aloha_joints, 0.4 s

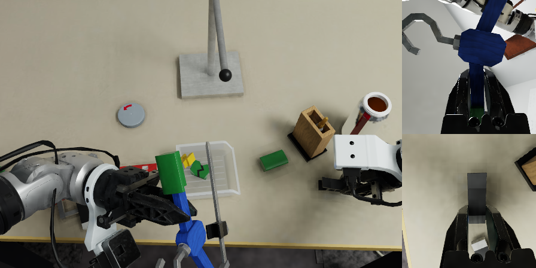R joints -68 -60 101 54 52 -24 70, 308 -243 30, 6 46 -89, 100 -9 2, 18. L joints -80 62 -98 0 62 -16 82, 201 17 224, -37 -88 30, 55 -46 -70, 14. Camera 68 -2 670, 46 0 -89, 0 -100 0
[-1.394, 1.084, -1.710, -0.002, 1.080, -0.272, 1.424, 0.17, -1.184, -1.055, 1.763, 0.945, 0.907, -0.412, 1.218, 0.21]

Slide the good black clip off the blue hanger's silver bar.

[-1.394, 1.084, -1.710, -0.002, 1.080, -0.272, 1.423, 0.00, -1.128, -0.987, 1.756, 1.066, 0.910, -0.464, 1.242, 0.00]
